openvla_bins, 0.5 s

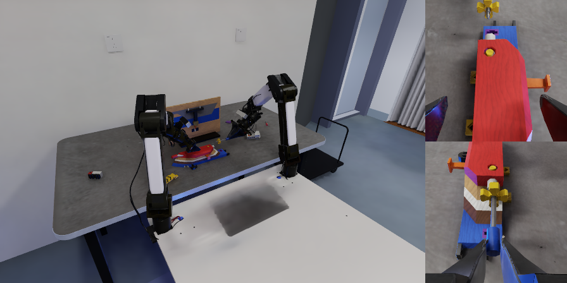R 90 -22 1228, -75 65 -11, -49 -43 76, 10. L -86 19 1129, 66 38 65, 49 44 -75, 76. Camera 666, 0 -87 -49

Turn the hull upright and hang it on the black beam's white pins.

128 133 130 128 128 128 0 110 140 118 121 126 136 219
